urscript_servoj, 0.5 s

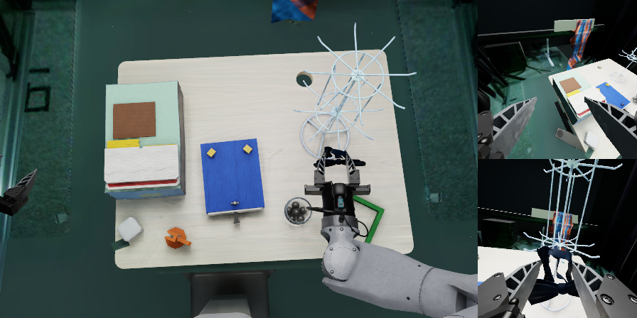R joints -73 -33 2 -95 36 -38 -67, 375 -271 219, 98 -10 -16, -8 -99 14, 44. L joints 140 -43 -133 -113 -40 28 -38, 345 386 357, 72 -34 -60, -40 -91 4, 78. Camera 149 -38 1163, 23 -1 -97, -5 -100 0
servoj([-1.2783, -0.5722, 0.0286, -1.6526, 0.6357, -0.6658, -1.1610]) # right
rq_move(113) # right
servoj([2.4470, -0.7590, -2.3249, -1.9644, -0.6956, 0.4921, -0.6696]) # left
rq_move(0) # left

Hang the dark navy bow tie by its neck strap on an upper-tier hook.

servoj([-1.3256, -0.5227, 0.0105, -1.7169, 0.5595, -0.6835, -1.2220]) # right
rq_move(255) # right
